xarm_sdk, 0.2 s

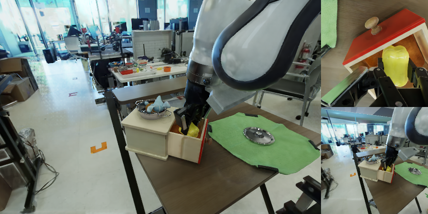R 610 237 85, 18 5 -98, -28 96 0, 38. Camera 268 455 369, 83 -30 -46, -36 -93 -3
arm.set_servo_cartesian([609.6, 237.2, 85.3, -180.0, 11.0, -163.7])
arm.set_gripper_position(366)

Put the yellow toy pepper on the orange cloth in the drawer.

arm.set_servo_cartesian([613.9, 239.5, 79.3, -180.4, 11.3, -163.8])
arm.set_gripper_position(555)
